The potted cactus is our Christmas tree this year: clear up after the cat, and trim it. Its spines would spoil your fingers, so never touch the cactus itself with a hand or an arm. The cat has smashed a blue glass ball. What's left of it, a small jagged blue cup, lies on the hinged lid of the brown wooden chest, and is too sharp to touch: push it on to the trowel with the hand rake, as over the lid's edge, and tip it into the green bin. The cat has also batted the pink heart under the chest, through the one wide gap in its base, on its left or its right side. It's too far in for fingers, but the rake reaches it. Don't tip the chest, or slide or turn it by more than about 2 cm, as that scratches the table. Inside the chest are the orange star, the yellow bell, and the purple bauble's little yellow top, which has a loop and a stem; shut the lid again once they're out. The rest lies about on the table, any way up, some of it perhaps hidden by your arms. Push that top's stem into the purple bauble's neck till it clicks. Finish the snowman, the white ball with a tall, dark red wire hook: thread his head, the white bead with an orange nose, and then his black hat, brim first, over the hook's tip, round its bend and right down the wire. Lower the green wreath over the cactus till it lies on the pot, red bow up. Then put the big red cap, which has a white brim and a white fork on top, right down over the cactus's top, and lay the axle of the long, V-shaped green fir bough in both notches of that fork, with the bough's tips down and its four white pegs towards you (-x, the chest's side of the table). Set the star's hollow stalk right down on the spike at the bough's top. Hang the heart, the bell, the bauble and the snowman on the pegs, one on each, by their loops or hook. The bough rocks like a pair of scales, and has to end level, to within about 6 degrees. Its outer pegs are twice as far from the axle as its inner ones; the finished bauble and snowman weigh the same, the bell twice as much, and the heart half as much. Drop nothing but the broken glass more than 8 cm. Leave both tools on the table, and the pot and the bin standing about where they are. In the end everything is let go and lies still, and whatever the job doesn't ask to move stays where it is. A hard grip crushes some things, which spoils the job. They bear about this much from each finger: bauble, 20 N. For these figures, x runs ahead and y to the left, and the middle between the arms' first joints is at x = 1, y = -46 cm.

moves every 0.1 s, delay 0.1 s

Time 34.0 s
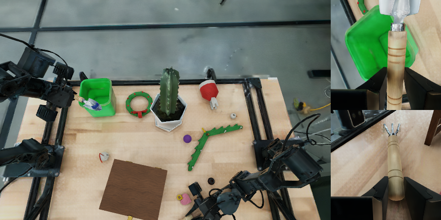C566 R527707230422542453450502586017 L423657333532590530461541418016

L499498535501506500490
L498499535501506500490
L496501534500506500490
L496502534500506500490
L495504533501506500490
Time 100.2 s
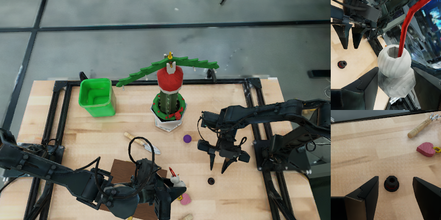C566 R554694271478551417403499525037 L518649256594530515534420451033

R500504498
hold
hold
hold
R497507496499497501500
R495514491499493502500
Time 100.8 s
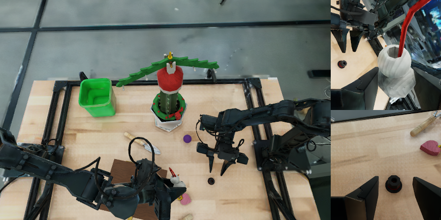C566 R554697269480550416403501524037 L518649256594530515534420451033

R494517487500494502500
R495516487500497502500
R497514489
R497512490
R498509492
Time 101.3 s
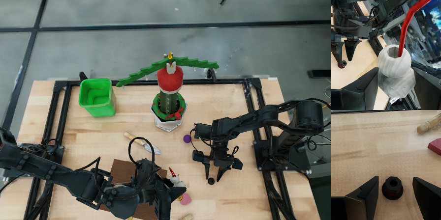C566 R552704264484549414402498517037 L518649256594530515534420451033

R499507493
R499504497
hold
R500500500500500500471
R500500500500500500471
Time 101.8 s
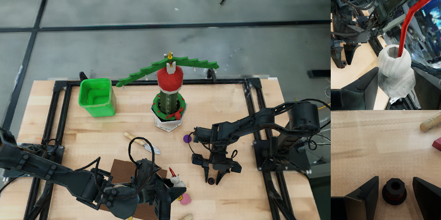C566 R552707261484549414402498517032 L518649256594530515534420451033

R500499500500500500482
R500499500500500500491
R501500500500500500491
R500499500500500500491
R500493500
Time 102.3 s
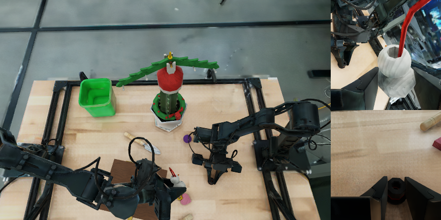C566 R552707262484549414402498518018 L518649256594530515534420451033

R500488500
R499481501
R500477500
R500479500
R500483500
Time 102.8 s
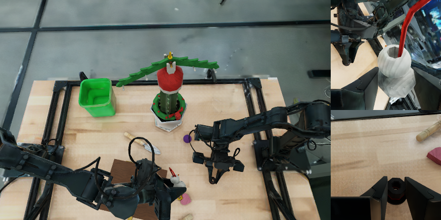C566 R552699262484549414402499518018 L518649256594530515534420451033

R499490500
R500496500
hold
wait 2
R497485501501500501490 L490496492497498498490
R495470502502499501490 L481493482495497497490
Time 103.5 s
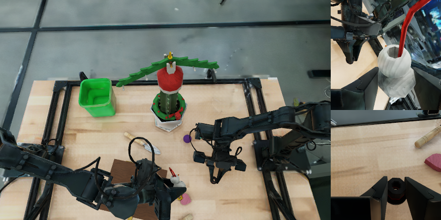C566 R551695262484549414402498518018 L517649255594530516534419451033

R487454503507498503490 L481491475490496494490
R480446504511497505490 L485490475487496491490
R473443503515496508490 L491491480482496487490
R469445503517497508490 L496491485479496485490
R464448502519498511490 L500495494477497484490
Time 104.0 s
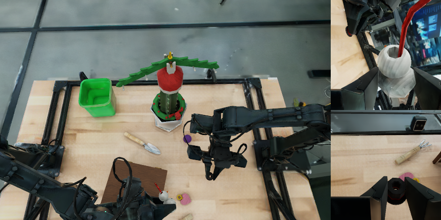C566 R542671263483561422402487511018 L511644244597518517522407472033

R461450501520498512490 L502497500476497484490
R457453501521499514490 L503503507477497484490
R455455500521500516490 L503506511476497483490
R453464500519502517490 L502508516477498483490
R454471500517504516490 L502508517477500483490
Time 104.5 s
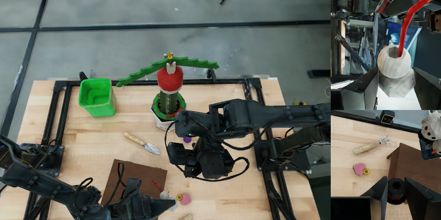C566 R520647262466577446408460500018 L512645246598495520493401511033

R465488500511503511490 L504504516481504485490
R474500501506502507490 L507502513484507488490
R487506501503501502490 L512502512490507493490
R495503501 L516504511495505496490
L511503507498503498490
